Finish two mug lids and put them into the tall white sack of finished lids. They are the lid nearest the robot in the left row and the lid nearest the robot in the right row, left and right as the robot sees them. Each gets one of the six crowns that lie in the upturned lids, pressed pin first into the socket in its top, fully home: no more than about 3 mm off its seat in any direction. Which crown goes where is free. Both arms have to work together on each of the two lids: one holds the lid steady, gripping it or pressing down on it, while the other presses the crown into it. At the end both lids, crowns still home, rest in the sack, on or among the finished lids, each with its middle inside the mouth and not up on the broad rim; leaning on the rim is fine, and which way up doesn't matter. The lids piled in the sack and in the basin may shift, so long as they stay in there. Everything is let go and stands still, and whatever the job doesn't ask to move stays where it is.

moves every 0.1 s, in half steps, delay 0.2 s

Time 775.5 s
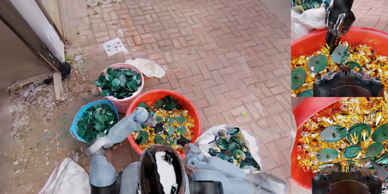C562 R568806332492575566400494494020e650720242 L554808330567568470441526424000e433764295

R504512487492506487490 L542532496501508504500
R505510491494506489490 L531528493e519482532
R503508493497506490490 L528520496500504500500e511476533
R503508493497504490490 L514522500503506504500
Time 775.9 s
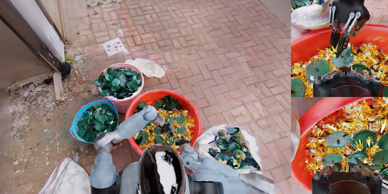C562 R569808330502578563400504500020e646730242 L563814329564569466435525429000e443762302

R503504495497502494490 L512512498
R503506495497504494490 L512508498
R507508493497504490490 L510510499e500488514
R503508493497504492490 L512510496e498486516
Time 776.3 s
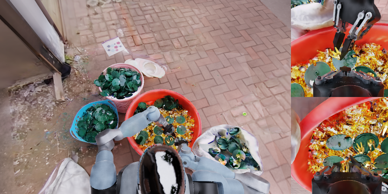C562 R570809329509579561400509503020e643736243 L567817329562570464432525431000e445759306

R505508495497504492490 L506510499
R505508493497504492490 L506510499
R505508493497504492490e478532491 L510508499
R503506493497504492490e478530487 L510508497
